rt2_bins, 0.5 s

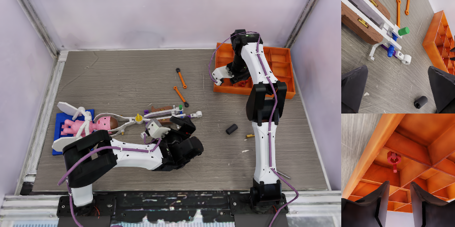R 521 -314 76, 10 -7 -99, 90 43 6, 32. L 274 -31 92, 94 8 -33, 32 -57 76, 88. Camera -162 -9 962, 49 1 -87, -1 -100 -2

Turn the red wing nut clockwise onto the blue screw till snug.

0 128 128 127 128 129 127 162 128 128 128 128 128 128 0
